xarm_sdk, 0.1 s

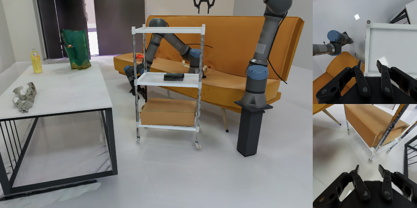R 527 -334 217, -21 68 -70, 87 46 18, 65. L 221 90 896, 5 8 -100, 89 -45 1, 52. Camera 1017 1517 910, -30 -88 -36, -95 32 -1
right.set_servo_cartesian([526.6, -333.7, 216.9, 165.8, -43.4, 127.6])
right.set_gripper_position(633)
left.set_servo_cartesian([220.7, 89.7, 895.9, 179.7, -5.4, 63.0])
left.set_gripper_position(509)

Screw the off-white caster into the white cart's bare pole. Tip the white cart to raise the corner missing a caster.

right.set_servo_cartesian([526.8, -333.7, 216.8, 165.9, -43.4, 127.5])
right.set_gripper_position(642)
left.set_servo_cartesian([218.8, 89.4, 894.6, 179.9, -5.5, 62.9])
left.set_gripper_position(506)
